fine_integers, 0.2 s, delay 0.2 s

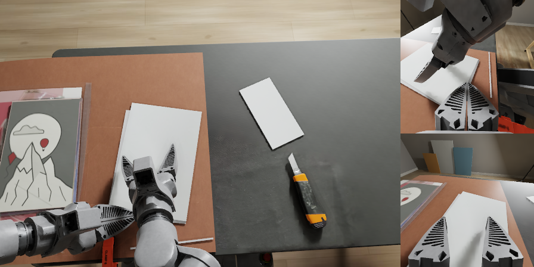R 417 138 32, 72 20 -66, 28 -96 0, 118. L 260 170 25, 20 -61 -77, -95 -31 0, 0. Base. Camera 230 13 785, 31 -1 -95, 2 -100 2
41684,13796,3191,-27416,-3867,-12326,11779,26006,16974,2490,21238,-15398,7730,0,0,0,0

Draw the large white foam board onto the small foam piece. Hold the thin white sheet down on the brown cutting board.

41459,13942,2609,-27453,-3919,-12334,12000,25998,16935,2399,21228,-15397,7759,0,-1,-1,0
